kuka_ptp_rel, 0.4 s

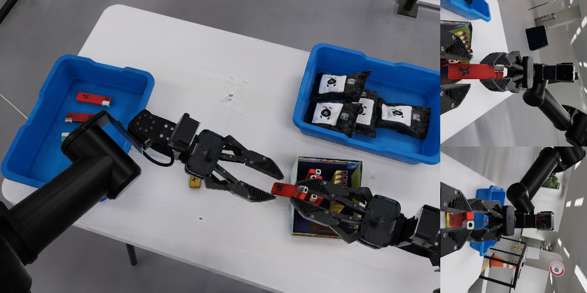R joints -21 -31 45 -75 -24 -27 51, 404 30 178, 10 99 -7, 98 -8 20, 23. L joints -27 38 -42 -67 28 -30 -69, 412 79 157, -3 -97 -24, -98 8 -20, 35. Camera 126 82 874, 42 14 -90, 31 -95 0

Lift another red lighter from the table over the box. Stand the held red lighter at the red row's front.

R: PTP_REL {A1 5.65, A2 -7.63, A3 -1.27, A4 -12.97, A5 -0.77, A6 9.58, A7 -10.12}
R: GRIP(11.9)
L: PTP_REL {A1 5.07, A2 11.35, A3 1.21, A4 -14.60, A5 1.95, A6 13.49, A7 9.90}
L: GRIP(37.3)
